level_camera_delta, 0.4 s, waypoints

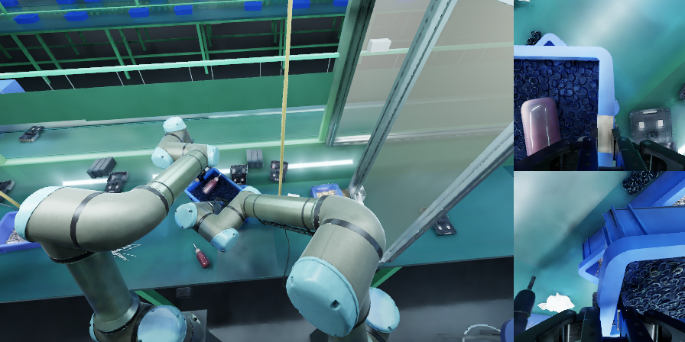R -114 846 532, 37 74 56, -74 -13 66, 17. L -288 839 692, 10 99 -1, -74 8 67, 16. Camera 999, -2 75 66, 100 3 0

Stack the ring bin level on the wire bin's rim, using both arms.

R513516508501506500483 L521518516500506500484
